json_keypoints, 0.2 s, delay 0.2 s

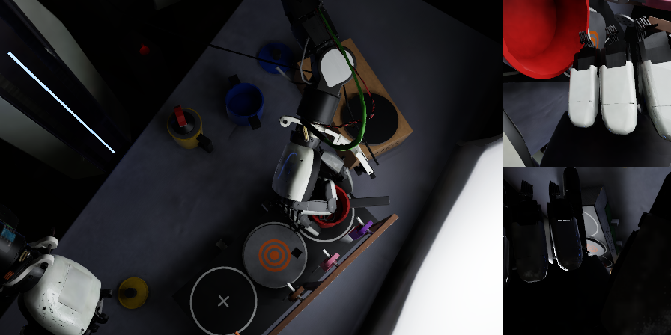R 320 -281 200, -34 -4 -94, -93 -15 34, 90, tips 39 129 71, 43 9 79, 22 74 7, 36 73 -8, 46 74 -26. L 576 110 123, 27 0 -96, -5 -100 -1, 69, tips 45 -115 68, 45 -19 73, 24 -71 8, 36 -69 -6, 50 -67 -21. Camera 542 -80 833, -16 23 -96, 82 58 0
{"right": {"points": [360.6, -276.2, 313.0, 370.5, -272.8, 181.4, 268.5, -289.8, 219.4], "thumb": [39.4, 129.3, 71.5], "index": [42.7, 9.5, 78.5], "middle": [22.2, 74.5, 7.1], "ring": [35.8, 73.3, -8.1], "little": [45.6, 73.8, -25.6]}, "left": {"points": [543.9, 110.3, 238.3, 574.4, 65.2, 122.4, 578.6, 154.6, 123.2], "thumb": [45.3, -114.8, 68.1], "index": [45.1, -19.2, 72.5], "middle": [23.7, -70.9, 7.8], "ring": [36.4, -69.4, -6.1], "little": [49.8, -66.7, -20.8]}}

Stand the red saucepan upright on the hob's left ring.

{"right": {"points": [360.7, -278.2, 313.9, 373.5, -275.9, 181.5, 267.0, -293.4, 220.8], "thumb": [39.5, 128.8, 71.5], "index": [42.8, 10.1, 78.5]}, "left": {"points": [543.4, 109.3, 230.4, 574.8, 85.8, 114.7, 577.1, 131.7, 115.1], "thumb": [45.3, -115.1, 68.1], "index": [45.1, -19.1, 72.5]}}
